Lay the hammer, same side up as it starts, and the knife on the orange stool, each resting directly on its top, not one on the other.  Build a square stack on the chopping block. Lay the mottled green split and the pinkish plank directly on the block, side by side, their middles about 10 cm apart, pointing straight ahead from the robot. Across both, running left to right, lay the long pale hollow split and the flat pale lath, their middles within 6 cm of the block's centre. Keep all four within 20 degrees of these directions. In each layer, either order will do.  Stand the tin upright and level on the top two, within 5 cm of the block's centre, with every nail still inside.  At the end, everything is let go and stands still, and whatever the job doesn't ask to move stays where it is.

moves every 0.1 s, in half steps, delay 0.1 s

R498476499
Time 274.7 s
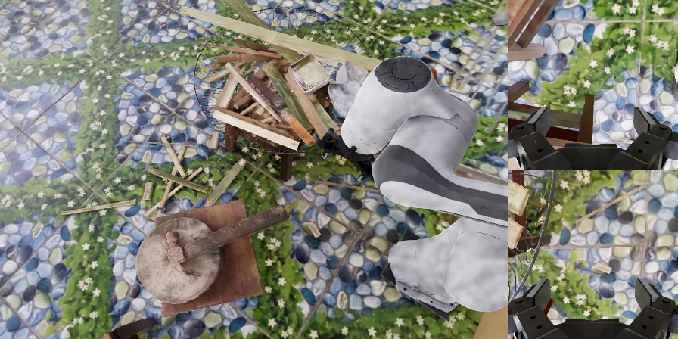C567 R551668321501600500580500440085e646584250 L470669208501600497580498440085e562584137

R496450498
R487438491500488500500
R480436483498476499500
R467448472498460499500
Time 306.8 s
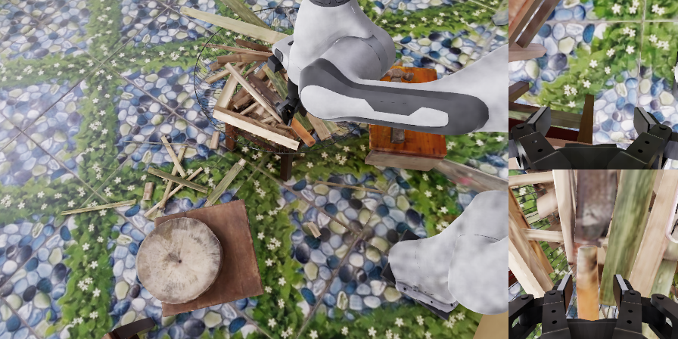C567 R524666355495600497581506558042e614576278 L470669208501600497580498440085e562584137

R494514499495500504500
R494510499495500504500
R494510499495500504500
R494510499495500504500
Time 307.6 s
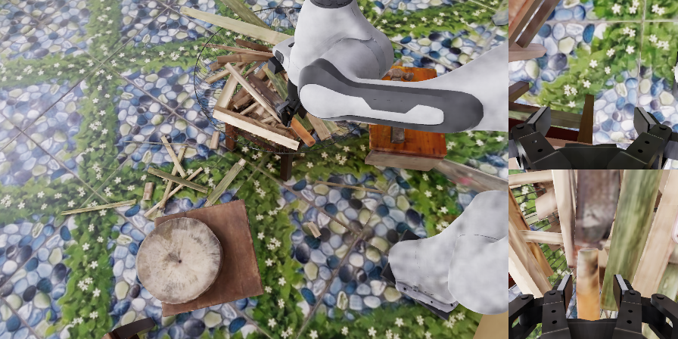C567 R523668355493600495581509558042e614576279 L470669208501600497580498440085e562584137

R496498498
R496498498
R496498498
hold
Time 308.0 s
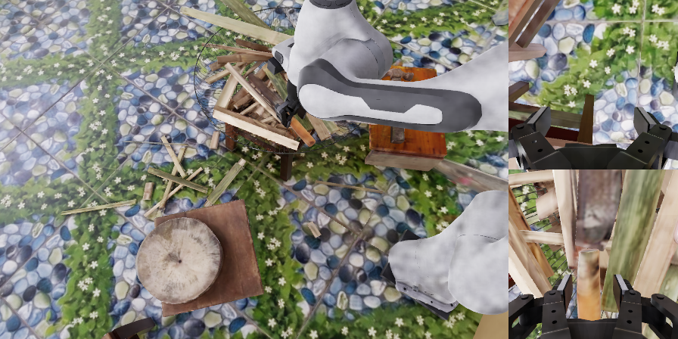C567 R523668355493600495581509558042e613576279 L470669208501600497580498440085e562584137

hold
hold
hold
R501498503500502500460
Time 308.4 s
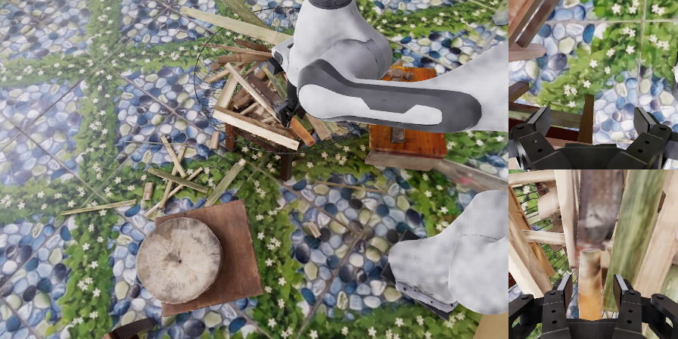C567 R523668355493600495581509559042e613576279 L470669208501600497580498440085e562584137

R500496500500500500460
R500496500500500500461
R500496500500500500470
R500496500500500500476
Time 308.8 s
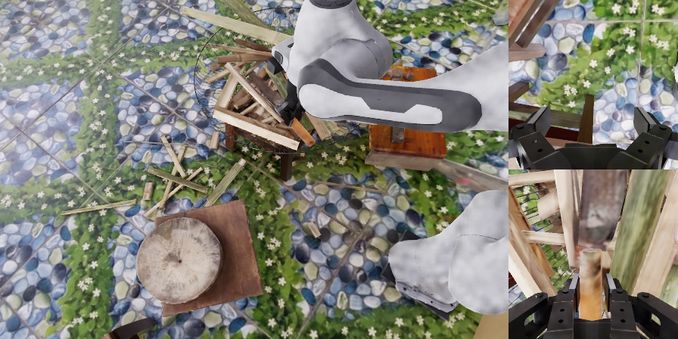C567 R523668355493600495581509559024e613576279 L470669208501600497580498440085e562584137

R500496500500500500476
R500494500500500500476
R500492500
R502484501
R502476501
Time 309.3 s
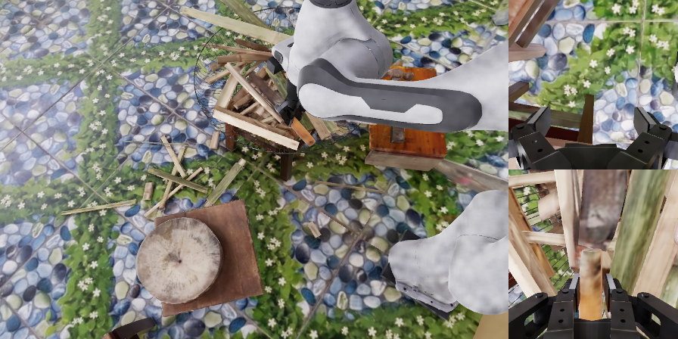C567 R523668355492600495581509559024e613576279 L470669208501600497580498440085e562584137

R504460500
R506446496
R509424496499502497490
R513406493501506498490
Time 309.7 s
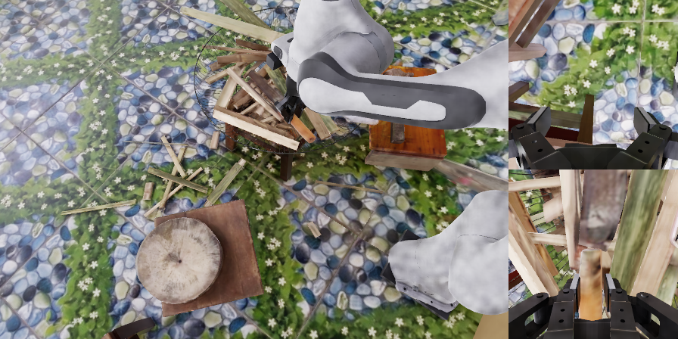C567 R522664355492600495580509559023e614576279 L470669208501600497580498440085e562584137

R521394490501512498490
R528390489501516498490
R532402489501518498490
R531416491504518497490
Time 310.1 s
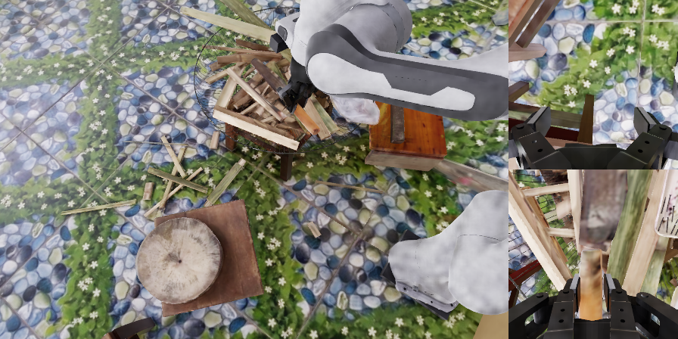C567 R523651354491599494583511555023e617575277 L470669208501600497580498440085e562584137

R527446496504514497490
R522470500503510495490
R519486503504506493490
R516494504504504493490
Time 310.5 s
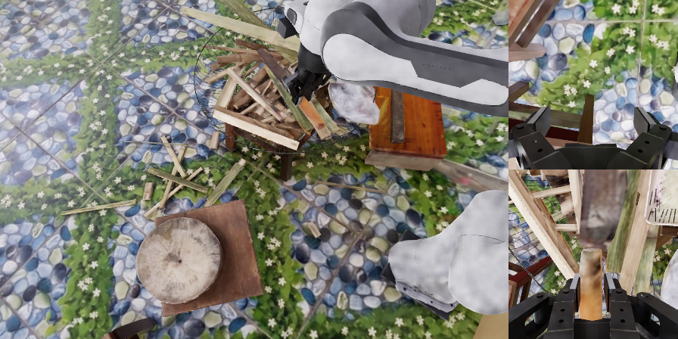C567 R525643353490599494585512551023e620575275 L470669208501600497580498440085e562584137

R515494505504504493490
R515494505504504493490
R513492505505504496490
R507492504
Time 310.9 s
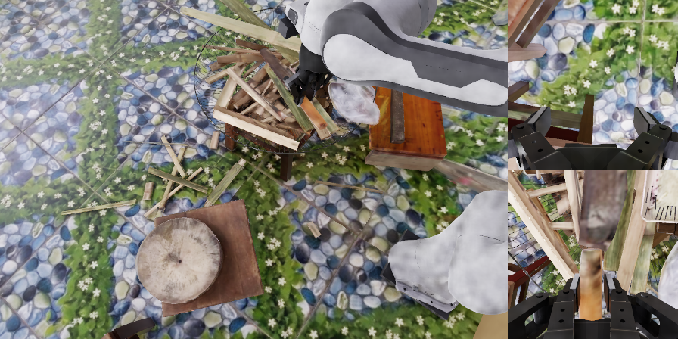C567 R526643353491599494586510550023e620575275 L470669208501600497580498440085e562584137

R504494502
R503496499
R504498497
hold
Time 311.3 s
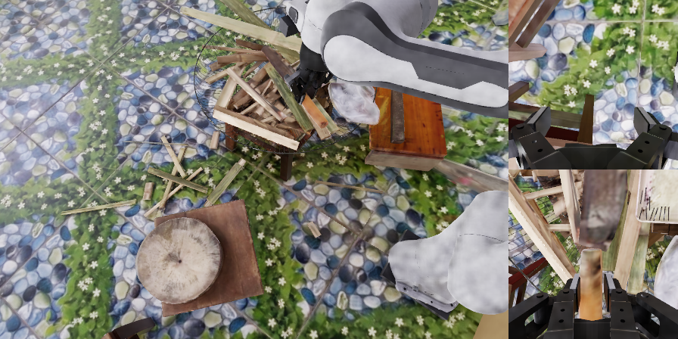C567 R527642354492600496587509549023e620575275 L470669208501600497580498440085e562584137

hold
hold
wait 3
R525502504501504498490
R550502512502510496490
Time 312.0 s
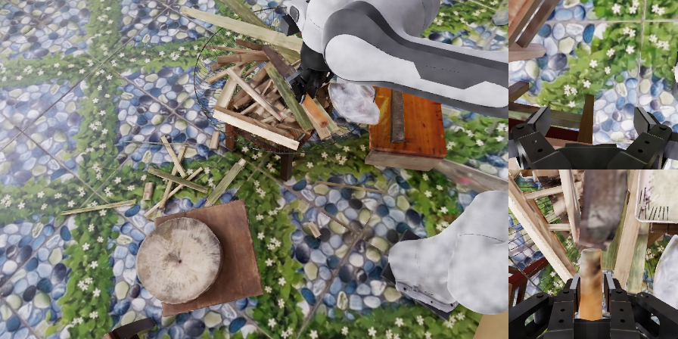C567 R527642354492600496587509549023e621575274 L470669208501600497580498440085e562584137

R575500516505516496490
R591498519504520497490
R597498516504520497490
R599498512505520498490
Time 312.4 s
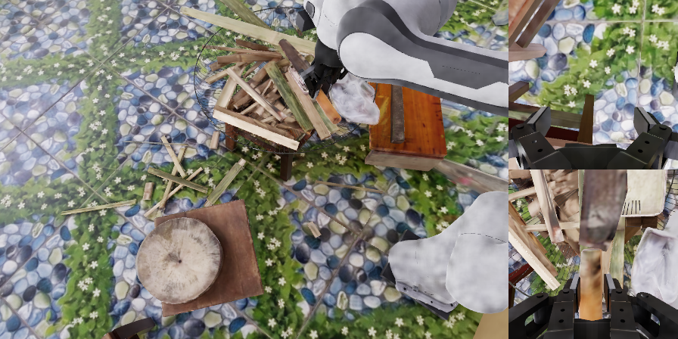C567 R537642357495600498590505543023e624576272 L470669208501600497580498440085e562584137

R599500508505522498490
R597502502505522498490
R598504498505522498490
R598504494505520498490
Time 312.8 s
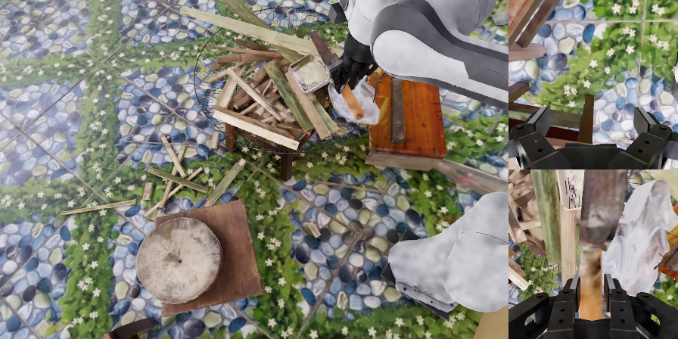C567 R552641360498600502595502532023e631577267 L470669208501600497580498440085e562584137

R597506491505520498490
R597506486505520498490
R596506484505520498490
R595506481505520498490
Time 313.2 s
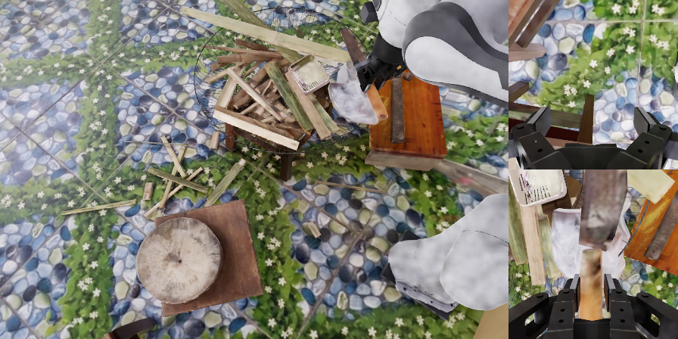C567 R567641360501600504598499522023e638579260 L470669208501600497580498440085e562584137

R595506481505520498490
R595506481505520498490
R595506481505520498490
R594506483505520498490
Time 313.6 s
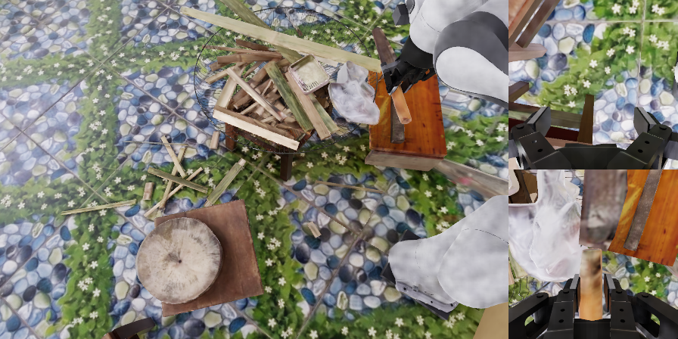C567 R579641358504600506599496513023e643582253 L470669208501600497580498440085e562584137

R593510485505522498490
R592514486505522498490
R590522490505522498490
R588530495508522497490
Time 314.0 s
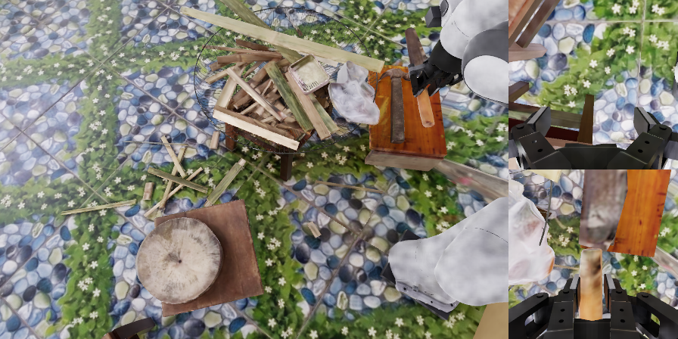C567 R596642356507599509600493499023e647586245 L470669208501600497580498440085e562584137

R582542501505520498490
R577550508507516499490
R567560518505508503490
R561568526505504503490
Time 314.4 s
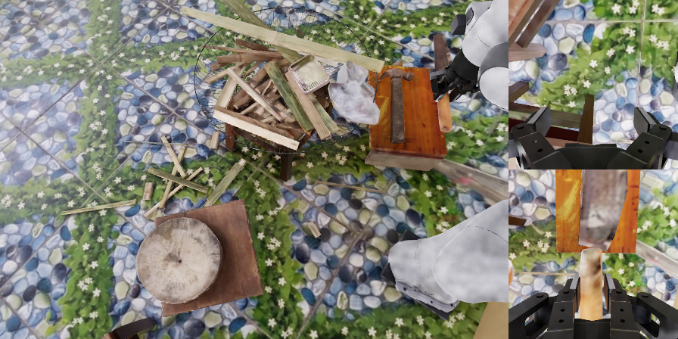C567 R610647356512599509599490489023e648589239 L470669208501600497580498440085e562584137

R551576533
R542580537503496504490
R535584542503494504490
R533586546501494503490
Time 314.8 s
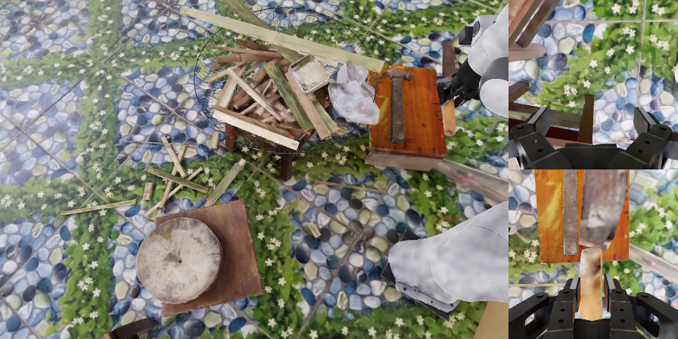C567 R619657359511599510598490485023e649589239 L470669208501600497580498440085e562584137

R531588549501494503490
R530588551
R532590552
R534590553
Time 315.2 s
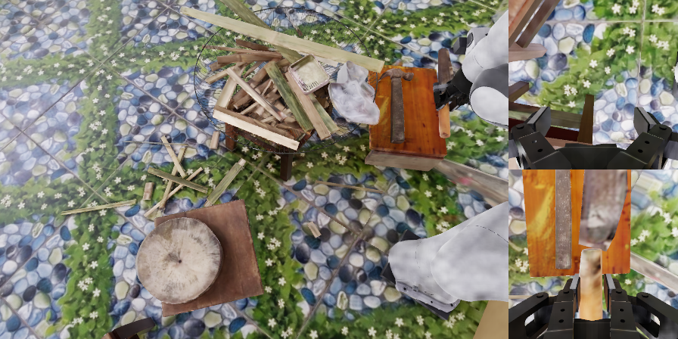C567 R623668364510599511599492486023e648588242 L470669208501600497580498440085e562584137

R535590551
R536590552
R536590552
R536590552
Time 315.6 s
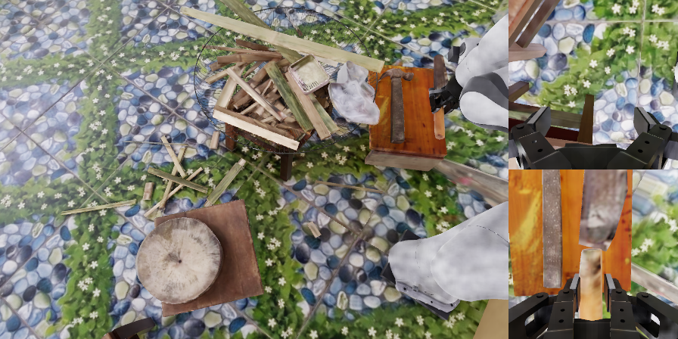C567 R628682370509599511599493486023e645583251 L470669208501600497580498440085e562584137

R534592553
R532592552
R524570541
R518566536
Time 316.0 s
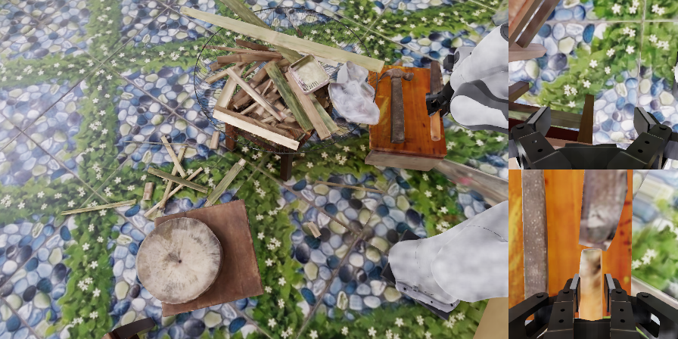C567 R633694375509599511599493486023e640579262 L470669208501600497580498440085e562584137

R513558531
R511554530
R509546527
R504542522
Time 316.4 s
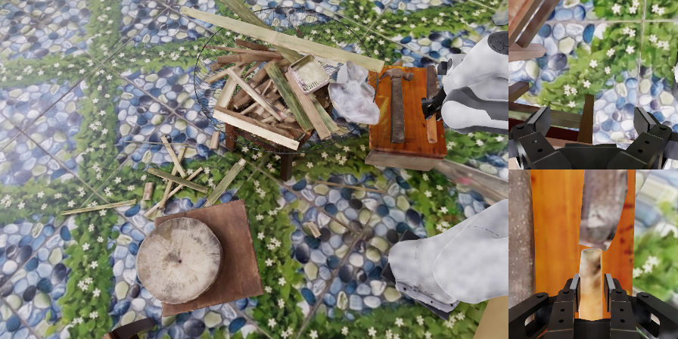C567 R635702377510599511599491487023e636578271 L470669208501600497580498440085e562584137

R503536520
R502532519
R501530516
R502530514
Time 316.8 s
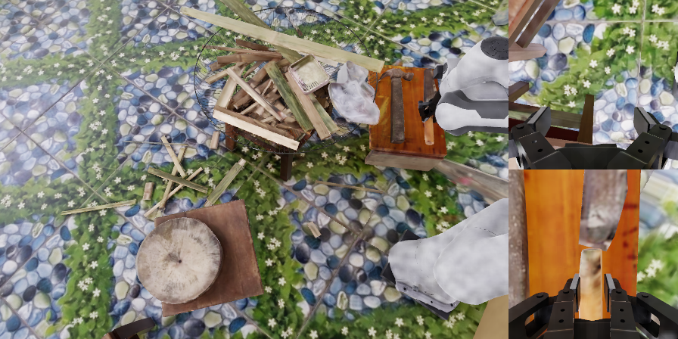C567 R635706378511599510599491487023e633577276 L470669208501600497580498440085e562584137

R502528514
R503528513
R503524513
R503518513
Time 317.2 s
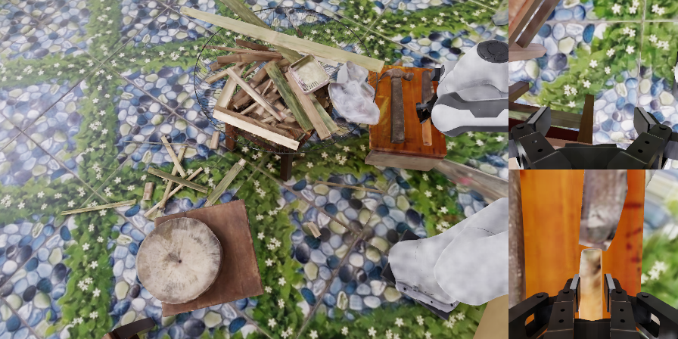C567 R635709378510599510599491487023e631577279 L470669208501600497580498440085e562584137

R501514512
R501510512502500501523
R501508512502500501523
R501506512504500502523
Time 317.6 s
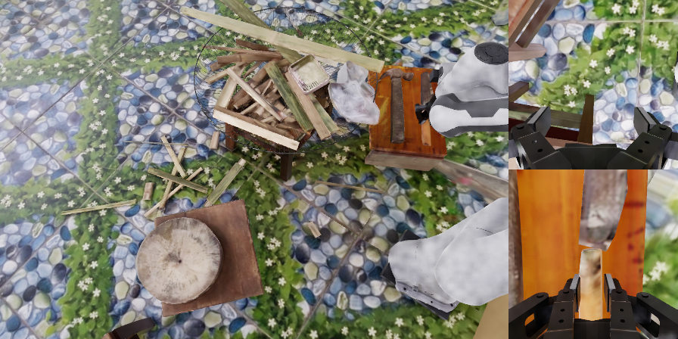C567 R635710378511599510599491488026e630577281 L470669208501600497580498440085e562584137

R502506510502500501516
R504508506500500500507
R504508502
R504506502
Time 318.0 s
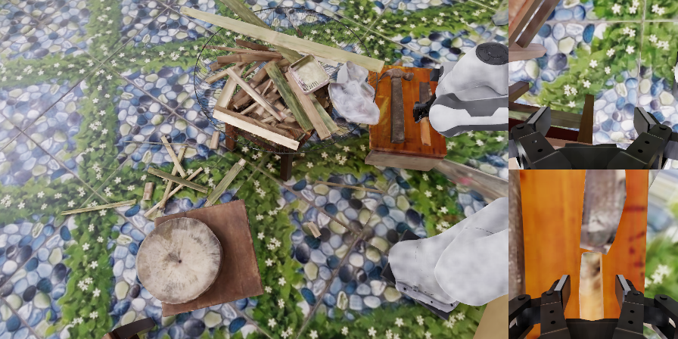C567 R635711379510599511599492487046e629577281 L470669208501600497580498440085e562584137

R503504504
R503500504
R503498504
hold
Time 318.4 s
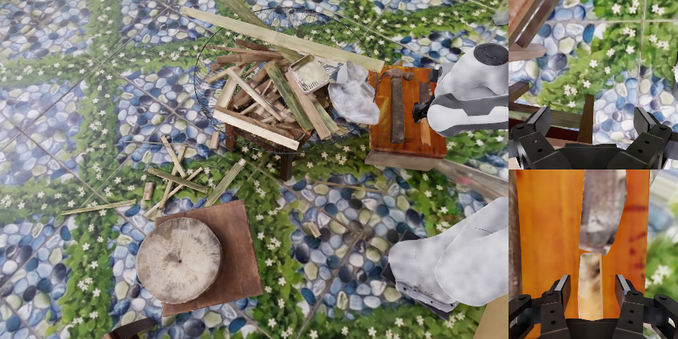C567 R636711380510599511599491487045e628577283 L470669208501600497580498440085e562584137

hold
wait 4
R499472497
R499444497
R496408494499498502500
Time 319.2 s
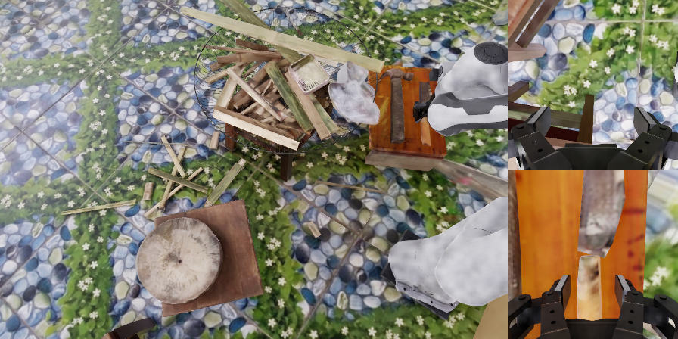C567 R636711380511599511599491487045e628577283 L470669208501600497580498440085e562584137

R496380489501496503500
R497362480503494504500
R498354470503494504500
R498352463502492501500
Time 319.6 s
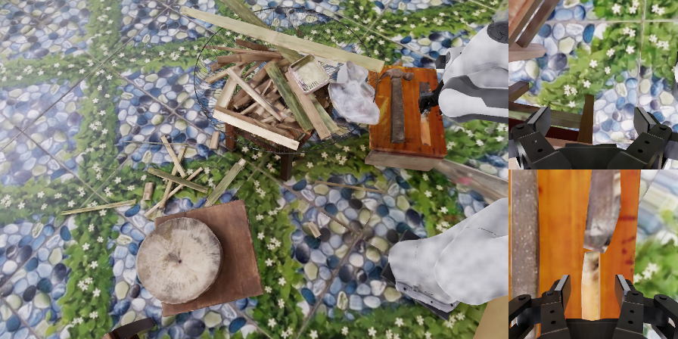C567 R634697380509599509599492491045e636578272 L470669208501600497580498440085e562584137

R499354462502490501500
R501356462503488499500
R506358462501488498500
R503360463501488498500
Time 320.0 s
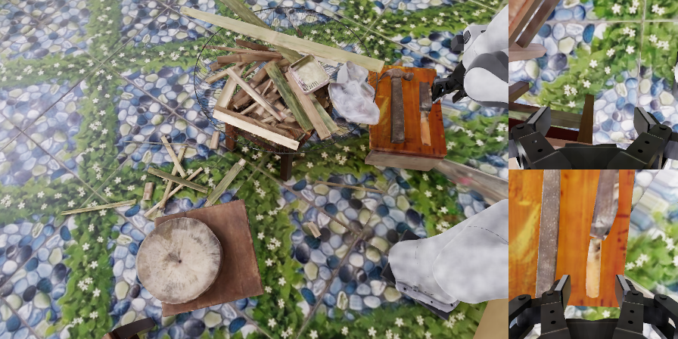C567 R632677377506599509600494496045e644581258 L470669208501600497580498440085e562584137

R500362464500490500500
R485366468498490499500
R470370471497488501500
R452390480497488501500
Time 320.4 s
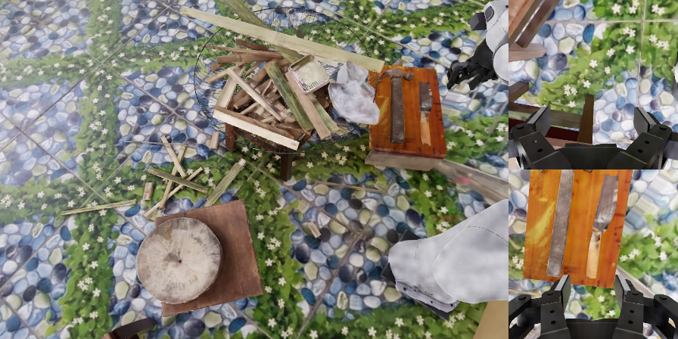C567 R630658373505599509600494503045e648585250 L470669208501600497580498440085e562584137

R438408489496488500500
R432432497496490498500
R427448503496492498500
R426466509495494497500
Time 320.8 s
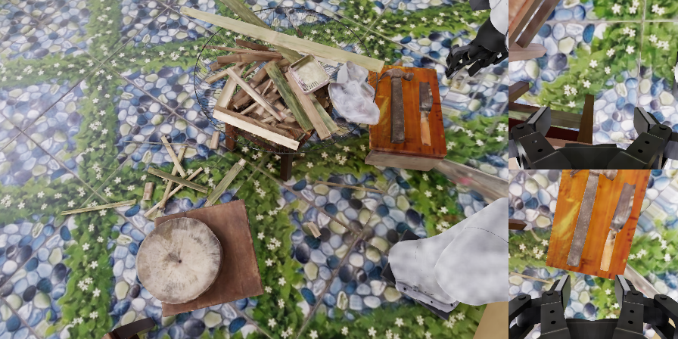C567 R619645372502600509599497511045e649585251 L470669208501600497580498440085e562584137

R424478513495496497500
R424488517494498495507
R422494521496498495507
R421496523496500495505
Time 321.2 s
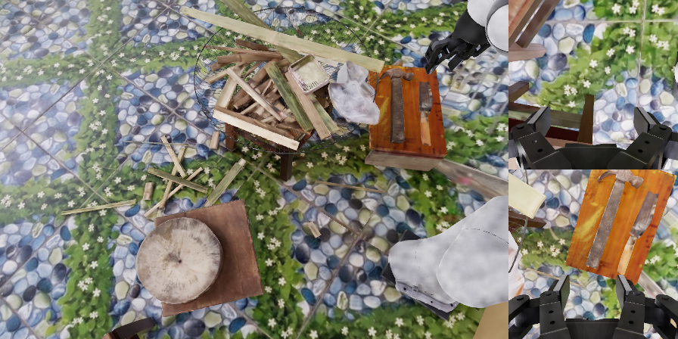C567 R608642373500600507599498517048e647583255 L470669208501600497580498440085e562584137

R419496526497500496500
R418496528497500496500
R417496532
R417498532500502496500
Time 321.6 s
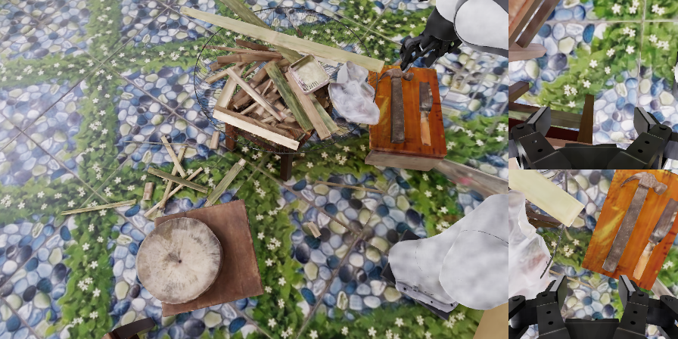C567 R594643375500600504598499522053e642580262 L470669208501600497580498440085e562584137

R417498534502502496500
R417500534501500498500
R417500534501500498500
R417500534501500498500
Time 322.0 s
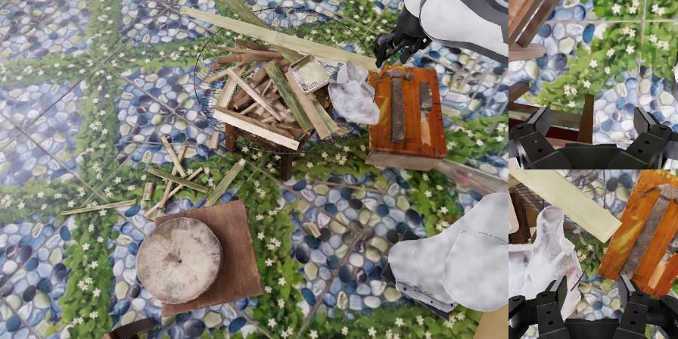C567 R579644379500600503596500526053e634577270 L470669208501600497580498440085e562584137

R415502535499500497500
R415504535499500497500
R414504537499498497500
R416506538
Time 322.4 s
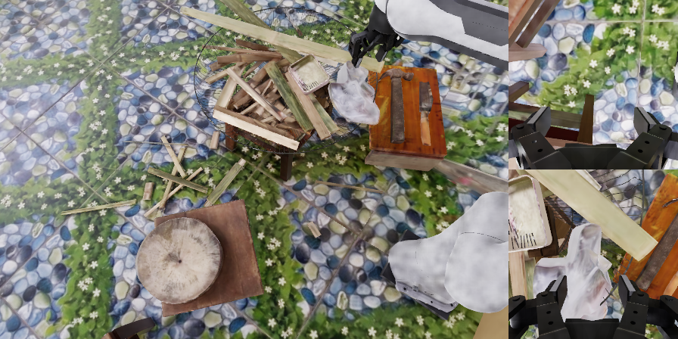C567 R565645382499600502596501530053e626576276 L470669208501600497580498440085e562584137

R416506538502498496500
R416508538501496498500
R415508540501496498500
R415510540501494498500
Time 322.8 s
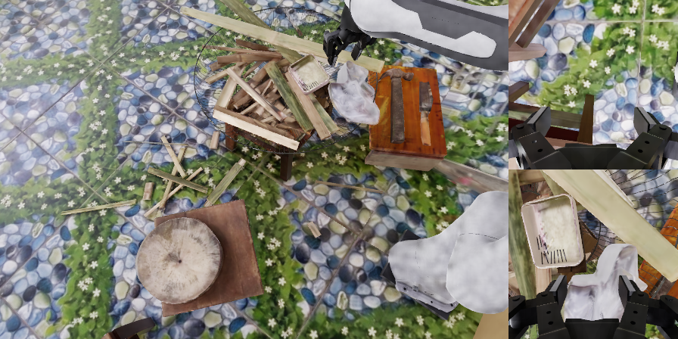C567 R551647384498600501595501533053e616576282 L470669208501600497580498440085e562584137

R417510541
R415512540501494498500
R414512541
R414512541501494498500
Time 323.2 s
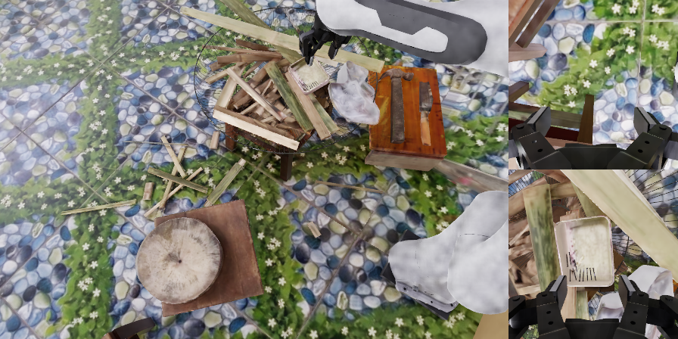C567 R538649387498600500593502536053e606578288 L470669208501600497580498440085e562584137

R416512542501494498500
R442506535
R450504533
R456502529499498497500
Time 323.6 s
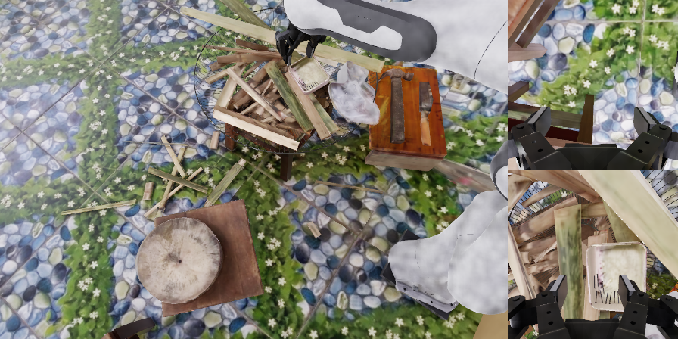C567 R525652391497600500592503540053e596581293 L470669208501600497580498440085e562584137

R458500526
R469498520
R475498519497500496500
R482498518
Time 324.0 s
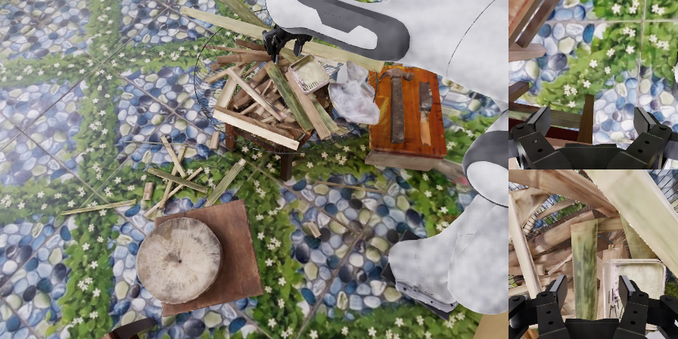C567 R518653393497600500591503542053e591583295 L470669208501600497580498440085e562584137

R485498517
R489498517499500497500
R490498515
R493496514
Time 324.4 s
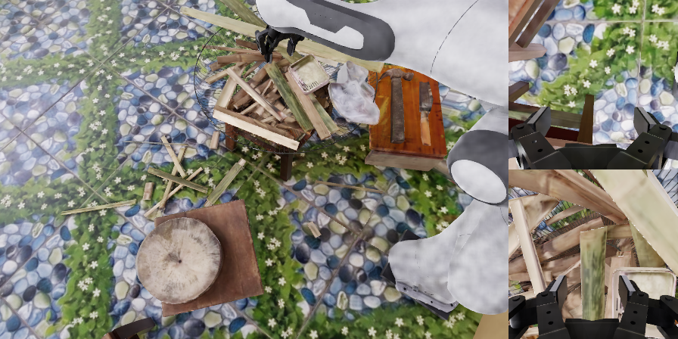C567 R514654394497600500590503543053e588585297 L470669208501600497580498440085e562584137

R493496514
R495496513
R503496513
R508494511
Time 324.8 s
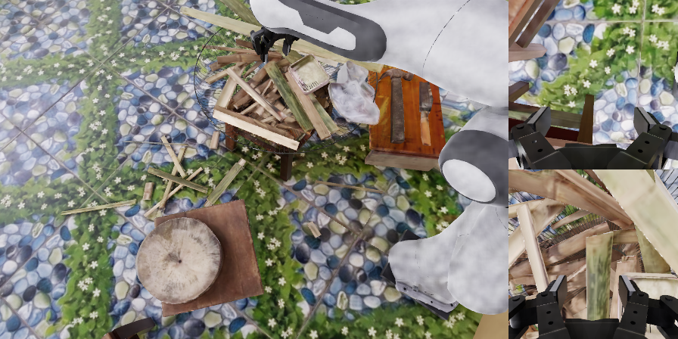C567 R511654395497600500590503544053e586586298 L470669208501600497580498440085e562584137

R511494510
R512492508
R512494508
R511494510
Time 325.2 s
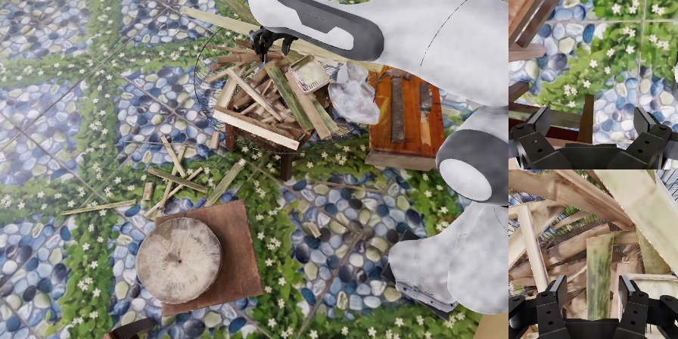C567 R511654395497600500590503544053e585587299 L470669208501600497580498440085e562584137

R508496506
R503500504
hold
hold
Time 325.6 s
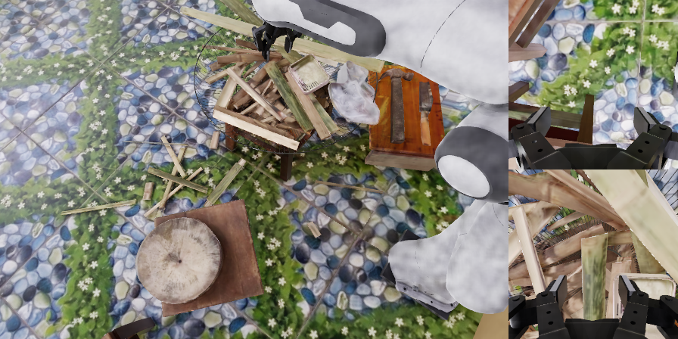C567 R512653396498600499590503543053e585587300 L470669208501600497580498440085e562584137

hold
hold
hold
hold
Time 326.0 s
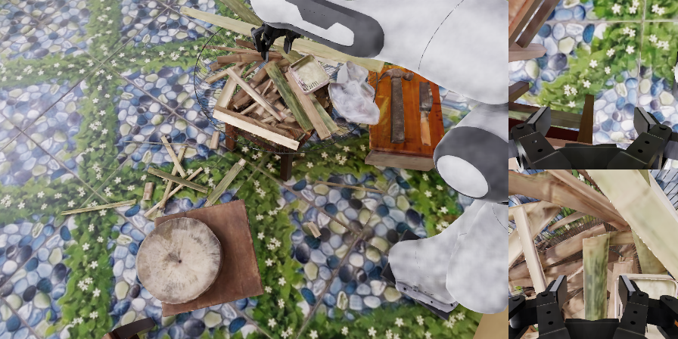C567 R512654396498600499590502543053e585587300 L470669208501600497580498440085e562584137

R500522504499500502500
R498546508
R496568512498498504500
R494578512497498505500
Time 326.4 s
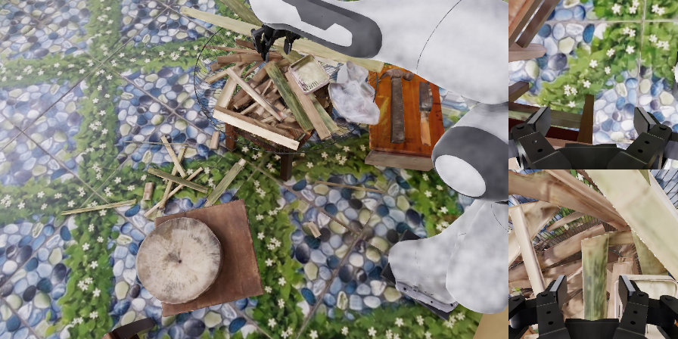C567 R512656396498600499591502542053e584588300 L470669208501600497580498440085e562584137

R494576512498496508500
R495554509498496508500
R496542503501494507500
R497532501501494507500
